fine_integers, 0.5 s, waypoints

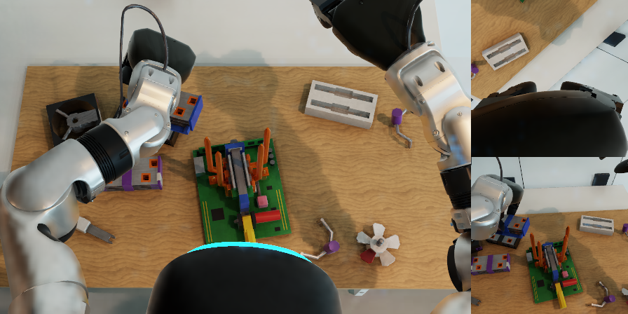R 424 -87 252, 39 25 -89, 46 79 42, 27, tips -30 66 135, -29 100 127, -56 40 57. L 387 147 109, -14 25 -96, 96 -22 -19, 43, tips 4 58 133, 6 109 136, 43 42 57. Camera 0 0 859, 38 4 -92, 9 -100 -1
42396,-8690,25233,7872,26670,5099,2680,-3036,6641,13506,-2914,9984,12668,-5635,4042,5684,38734,14683,10851,-22490,-17532,-708,4251,436,5791,13280,636,10915,13608,4346,4208,5706

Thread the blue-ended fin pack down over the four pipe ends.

42432,-8726,25166,7856,26659,5203,3288,-3028,6731,13488,-2877,9873,12642,-5634,4042,5681,35688,6151,17705,-20474,-18442,1370,96,434,5800,13279,636,10915,13608,4346,4209,5705
